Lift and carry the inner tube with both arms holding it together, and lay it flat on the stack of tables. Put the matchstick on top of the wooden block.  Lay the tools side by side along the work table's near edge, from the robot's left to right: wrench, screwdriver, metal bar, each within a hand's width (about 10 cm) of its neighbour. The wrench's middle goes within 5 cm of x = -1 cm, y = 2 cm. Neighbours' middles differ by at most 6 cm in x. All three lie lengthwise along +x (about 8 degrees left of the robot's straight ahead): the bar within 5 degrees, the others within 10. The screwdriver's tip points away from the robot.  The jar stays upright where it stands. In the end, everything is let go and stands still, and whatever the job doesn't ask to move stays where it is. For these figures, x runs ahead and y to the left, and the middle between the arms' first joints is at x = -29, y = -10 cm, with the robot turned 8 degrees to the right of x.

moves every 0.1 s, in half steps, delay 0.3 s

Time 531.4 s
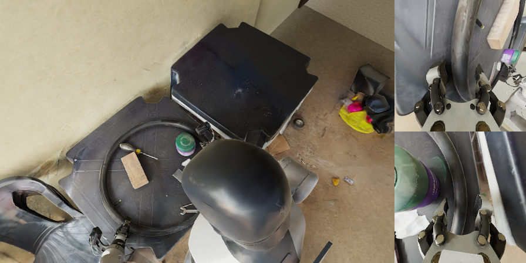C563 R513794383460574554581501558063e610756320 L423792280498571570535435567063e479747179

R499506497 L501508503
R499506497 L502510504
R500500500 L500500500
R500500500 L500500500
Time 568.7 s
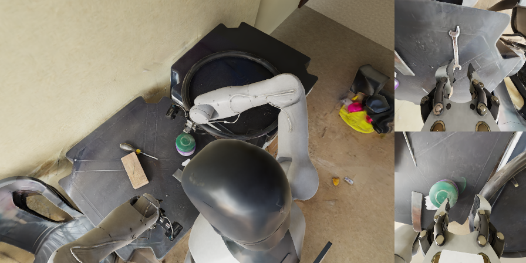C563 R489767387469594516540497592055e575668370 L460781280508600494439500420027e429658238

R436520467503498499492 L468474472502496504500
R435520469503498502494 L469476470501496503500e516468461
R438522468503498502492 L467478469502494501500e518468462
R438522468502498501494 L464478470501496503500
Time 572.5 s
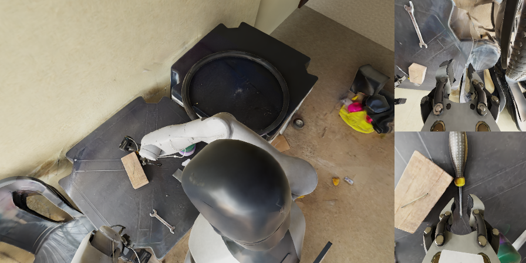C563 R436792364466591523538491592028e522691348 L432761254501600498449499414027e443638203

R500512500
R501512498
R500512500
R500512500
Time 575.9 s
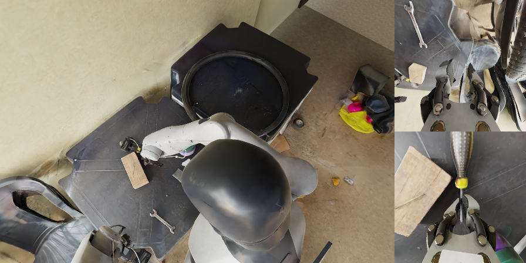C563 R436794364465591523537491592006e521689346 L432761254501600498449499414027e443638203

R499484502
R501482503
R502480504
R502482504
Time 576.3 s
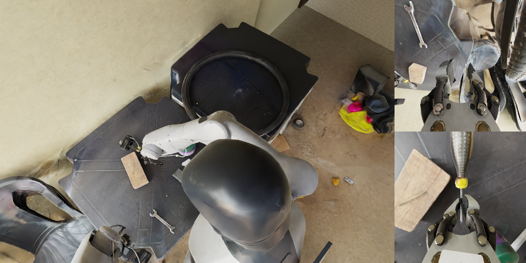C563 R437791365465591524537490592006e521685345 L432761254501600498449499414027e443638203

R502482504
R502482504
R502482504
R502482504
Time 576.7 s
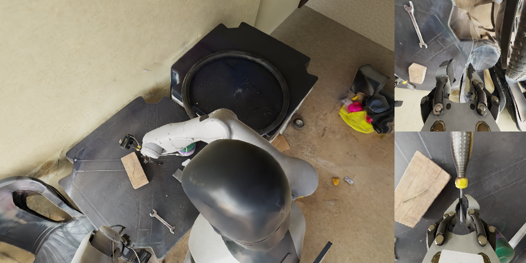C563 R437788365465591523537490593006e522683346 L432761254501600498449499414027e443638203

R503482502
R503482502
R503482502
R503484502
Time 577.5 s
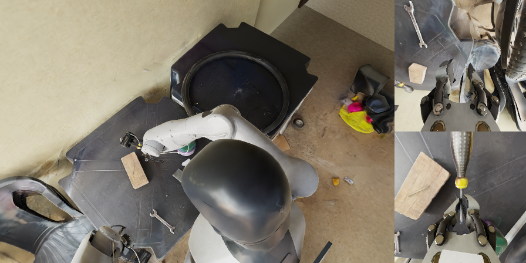C563 R439783365465591523537490592006e524678347 L432761254501600498449499414027e443638203

R499496502
R498496503
hold
hold
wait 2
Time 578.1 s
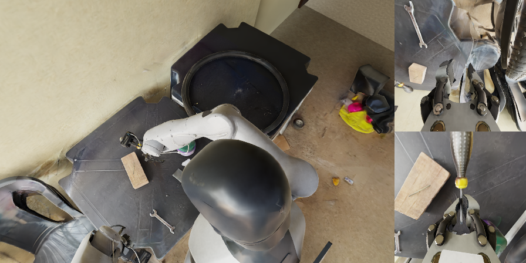C563 R439783365465591524537490592006e524677347 L432761254501600498449499414027e443638203

R508486491498488499495
R517474480498474499495
R521472475501466498495
R524476475501464498495
R523484469501462498495
R519488472501462498495
R517494471500462500495
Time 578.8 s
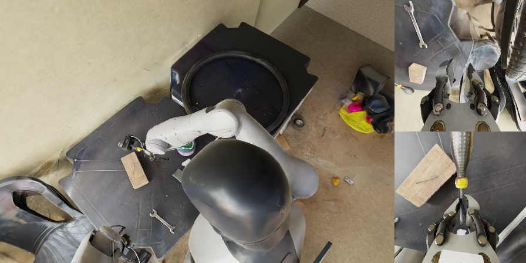C563 R442778361461591516519491598006e527671348 L432761254501600498449499414027e443638203

R516498472500462500495
R517500471501462498495
R514502471501462498495e510498511
R513502470500462500495e510502511
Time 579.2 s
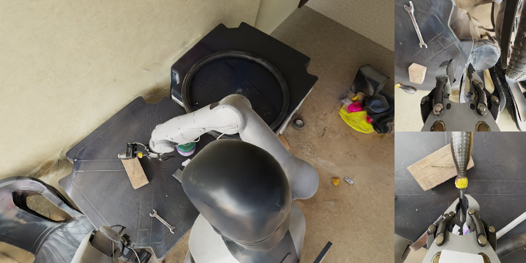C563 R445776354458591504491491599006e530666349 L432761254501600498449499414027e443638203

R514502469498462499495
R515504467498460499495
R513502470500462500495
R514502471501462498495
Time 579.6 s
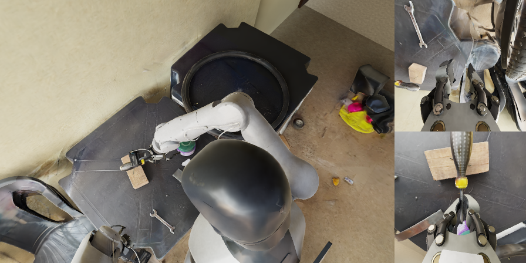C563 R448776348459591493463491592006e532665350 L432761254501600498449499414027e443638203

R514502471501462498495
R511504469500462500495
R512504468500462500495
R515506467501462498495
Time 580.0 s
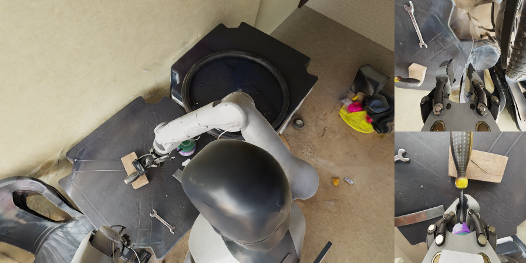C563 R451776342463591481438491578006e532665350 L432761254501600498449499414027e443638203

R515506467501462498495e497514505
R513506466500460500495e496518507
R510504467497462501495
R511504469498462499495
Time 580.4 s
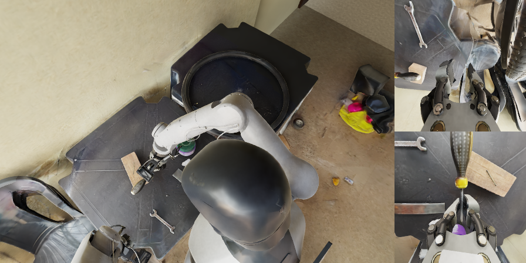C563 R453776336470591472419491558006e531666349 L432761254501600498449499414027e443638203

R510506467500462500495
R512508463500462500495
R514508464499460497495
R513510466499460497495
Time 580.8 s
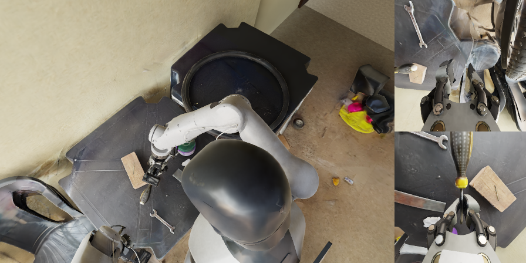C563 R455776331478591464406490533006e530669350 L432761254501600498449499414027e443638203

R511510465500462500495
R512512463500462500495
R512510463498462499495e473508470
R514512464498460499495e470506464
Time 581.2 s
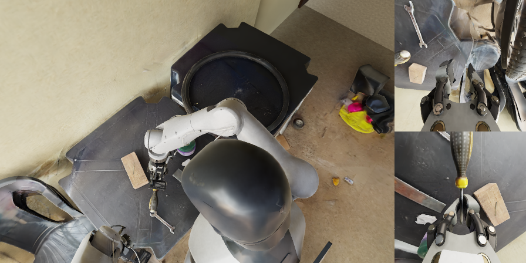C563 R458778325490591460401491505006e527672348 L432761254501600498449499414027e443638203

R515516470503460499495
R514518469503462499495
R515518467501460498495
R515520467501460498495
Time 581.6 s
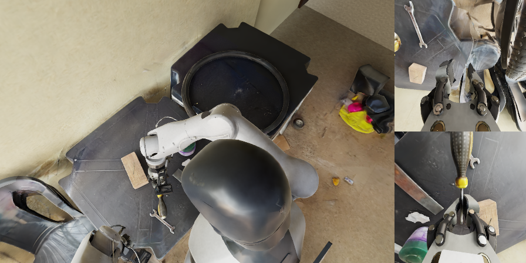C563 R460779318501591458403490477006e523674344 L432761254501600498449499414027e443638203

R515522467501460498495
R515528467501460498495
R514532469500460500495
R512538472500468500495e484542484
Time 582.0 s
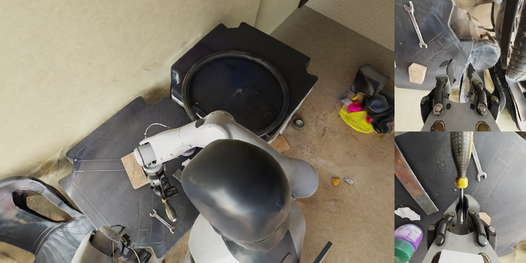C563 R462782313513591460414491450006e518677338 L432761254501600498449499414027e443638203

R510540478501476498495e489544491
R509534477497482498495
R507526483498484499495
R505522491501490498495
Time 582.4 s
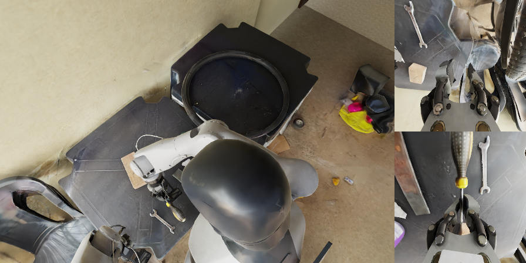C563 R464788308522591466429491430006e514682333 L432761254501600498449499414027e443638203

R503520495
R503520495500496500495e500524507
R505518496e502524508
R502516492498498499495
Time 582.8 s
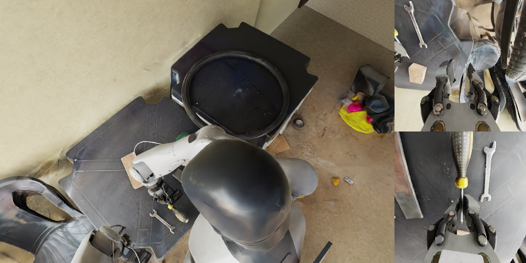C563 R465793306526591467435491424006e513688331 L432761254501600498449499414027e443638203

R502518497500496500495
R503514495
R504508498501498498525
R504506498501498498525
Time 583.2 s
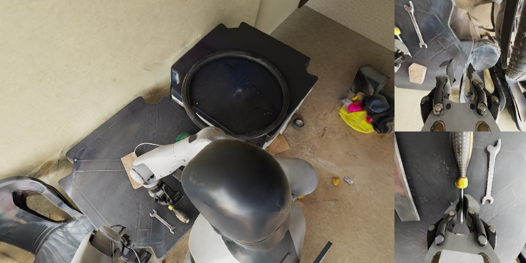C563 R465796305526591467437491423006e513691332 L432761254501600498449499414027e443638203

R504504498500498500519
R504504498500498500505
hold
hold
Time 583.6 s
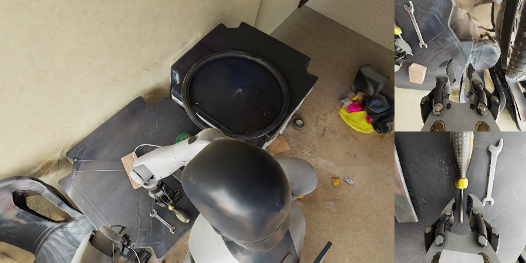C563 R465797305527591468438491422026e513692331 L432761254501600498449499414027e443638203

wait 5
R502480501
R503462502502502501500
R508444507505502503500
R516436509504502505500
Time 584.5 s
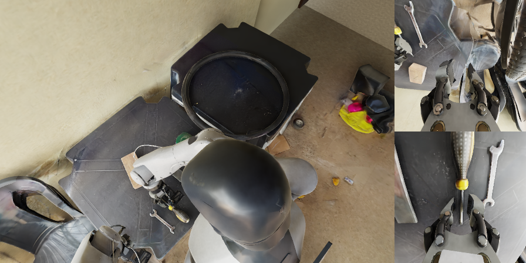C563 R466797305527591468439491422028e513691332 L432761254501600498449499414027e443638203

R527438513508502507507e536428542
R537444517511504509507e544430547
R549456515512504512512
R556468519515504511509
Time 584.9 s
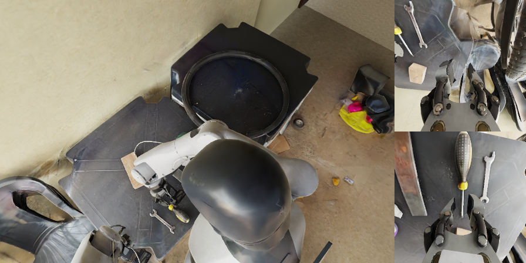C563 R469787306525592471438492422029e516681335 L432761254501600498449499414027e443638203

R564480521516504512513
R564488521516504512509
R568496519515502511513e539446509
R566500518515502511509e533448499
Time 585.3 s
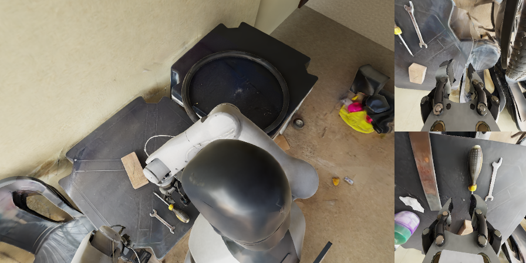C563 R478780309517597481437495423041e525668343 L432761254501600498449499414027e443638203

R565510524517504510511
R561514519513504510507
R541510510507502504505
R530514508505502503505e501492494
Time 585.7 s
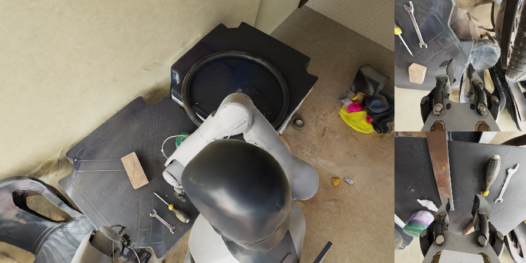C563 R491780313507599492435499424055e532659346 L432761254501600498449499414027e443638203

R524520510505502503505e497496494
R532522509506500501500
R522518506
R520516502
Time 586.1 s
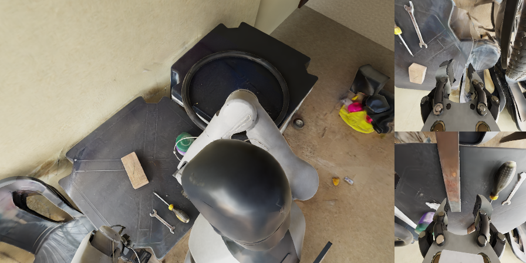C563 R498783315503600497434500425061e534657347 L432761254501600498449499414027e443638203

R512514503502502501500
R508512502
R509512501
R508512502
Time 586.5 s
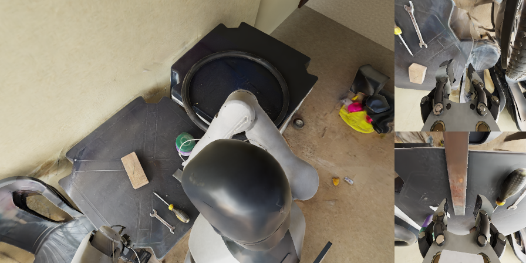C563 R502787317502600500434501425063e534658347 L432761254501600498449499414027e443638203

R511514502
R506510501
R504504500
hold
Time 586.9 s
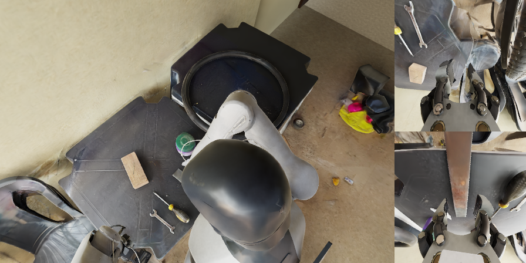C563 R504789317501600500433501425063e533660348 L432761254501600498449499414027e443638203

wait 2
R499506502502500501500
R496510502
R499512502
R496512502
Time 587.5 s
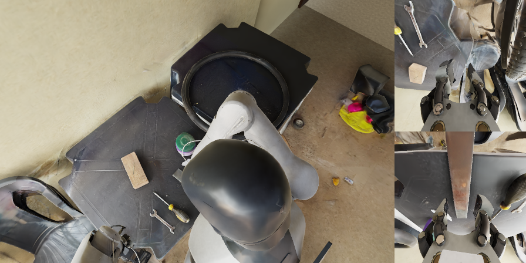C563 R504790317501600501434501425063e533661348 L432761254501600498449499414027e443638203

R496514502500498500500
R496512502
R499512502
R497514501
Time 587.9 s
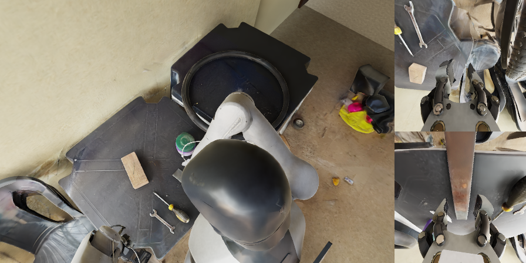C563 R504793318501600501434501425063e532662348 L432761254501600498449499414027e443638203

R496512502
R499510502
R500512500
R500510500
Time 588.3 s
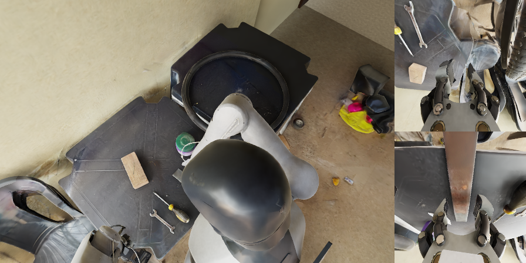C563 R503795318501600501434501425063e531664348 L432761254501600498449499414027e443638203

R499508502
R497506501
R498506499
R500506500
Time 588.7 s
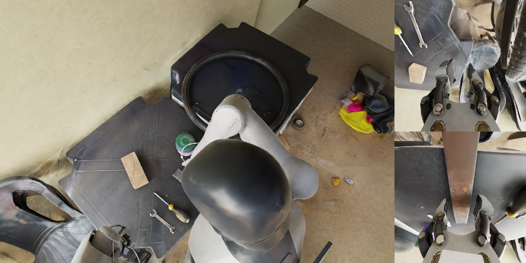C563 R503797318501600501434501425063e530666348 L432761254501600498449499414027e443638203

R500506500
R499506502
R497506501
R500506500
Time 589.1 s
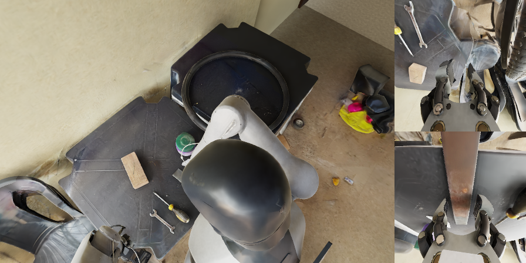C563 R503798318501600501434501425063e529667348 L432761254501600498449499414027e443638203

R500500500
hold
R500498500
hold
R500500500500500500486
R500500500500500500486
R498500499500500500460
